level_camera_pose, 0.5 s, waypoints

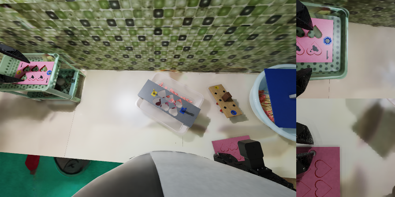R 289 589 -122, -3 98 20, 99 0 16, 15. L -517 373 222, 36 93 0, -4 2 -100, 75. Camera 607, -6 96 26, 100 6 0
R572647219497598520599500516015 L371593305536593500496502400075

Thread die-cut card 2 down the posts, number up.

R572648220497598520599500516015 L371593305536593500496502400074
